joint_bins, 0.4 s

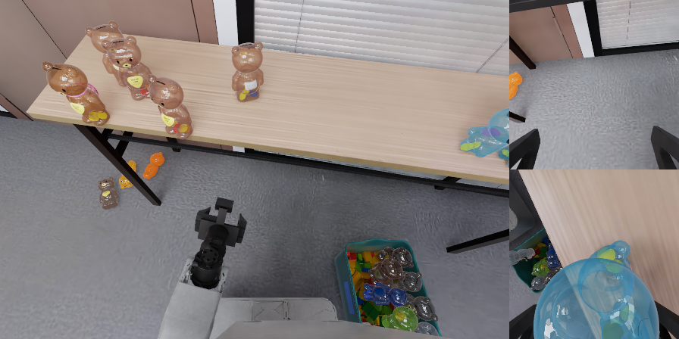R joints -29 -82 31 94 -9 -37 83, 511 -528 873, 4 22 -98, 86 -50 -8, 89. L joints -32 7 -11 -118 -6 34 -3, 398 144 606, 79 -8 -60, -20 -97 -13, 89. Torso joints -453. Base. Camera 159 58 1321, 48 0 -88, 0 -100 0

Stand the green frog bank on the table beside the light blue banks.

128 128 127 128 128 128 129 255 128 128 128 128 128 128 128 252 128 128 128 128
